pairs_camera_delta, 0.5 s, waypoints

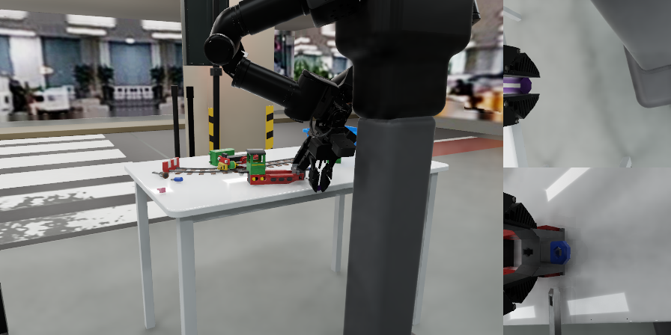R 165 -4 1276, -52 85 10, 19 23 -95, 48. L 206 60 1133, -6 88 47, -97 6 -23, 18. Camera 344, 0 -97 -23

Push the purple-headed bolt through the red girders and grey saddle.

R: position x=+4 y=+5 z=+2 rotation rx=+0.0 ry=+0.3 rz=-0.6 grip=-45 | L: position x=+0 y=+0 z=+0 rotation rx=+0.1 ry=+0.1 rz=+0.0 grip=-18
